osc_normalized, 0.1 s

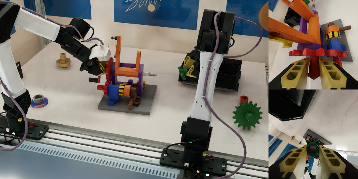R 388 -221 115, -2 65 -76, -81 -46 -37, 27. L 300 86 121, 34 -65 -68, -92 -7 -39, 22. Camera -816 -344 756, 82 23 -52, 27 -96 0

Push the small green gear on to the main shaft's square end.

[-0.024, 0.023, 0.001, 0.026, 0.085, -0.046, 1.00, 0.000, 0.000, 0.000, 0.000, 0.000, 0.000, 1.00]
